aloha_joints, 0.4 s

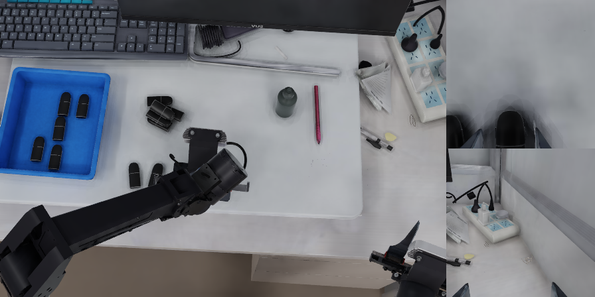R joints -15 4 3 -4 3 -6, 233 -374 112, 94 -31 -11, -30 -95 11, 57. L joints -49 108 74 -34 -22 -43, 328 30 12, 48 -1 -88, -2 -100 0, 38. Camera -1 -39 1110, 33 3 -94, 10 -99 0
[-0.847, 1.881, 1.293, -0.597, -0.391, -0.747, 0.43, -0.258, 0.062, 0.055, -0.068, 0.053, -0.099, 0.65]

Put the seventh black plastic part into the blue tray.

[-0.847, 1.878, 1.290, -0.596, -0.378, -0.743, 0.10, -0.258, 0.062, 0.055, -0.068, 0.053, -0.099, 0.64]
